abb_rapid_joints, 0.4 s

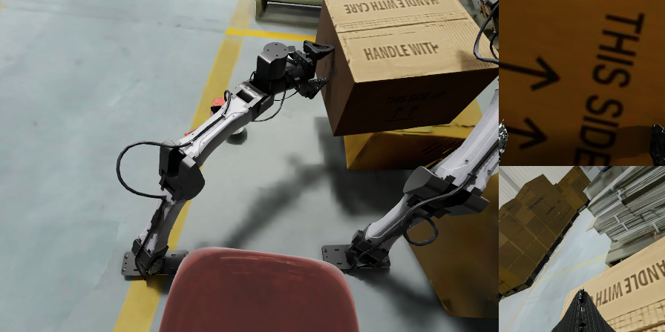R joints -35 104 146 -42 -49 41, 412 -439 596, 97 25 0, 19 -73 -66, 0. L joints -44 134 135 -5 21 -99, 445 -207 371, 42 -91 -6, 19 2 98, 94. Camera -120 11 881, 46 0 -89, -3 -100 -1
T_ROB_R: MoveAbsJ [-35.3,104.2,146.3,-42.0,-49.4,40.9], vmax, fine, tool0;
T_ROB_R: g_MoveTo 0.0;
T_ROB_L: MoveAbsJ [-44.3,133.9,135.2,-4.7,20.6,-99.0], vmax, fine, tool0;
T_ROB_L: g_MoveTo 94.0;

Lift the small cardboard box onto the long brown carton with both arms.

T_ROB_R: MoveAbsJ [-26.5,96.0,139.9,-46.9,-41.0,26.1], vmax, fine, tool0;
T_ROB_L: MoveAbsJ [-50.2,136.9,140.4,-8.4,11.4,-98.2], vmax, fine, tool0;
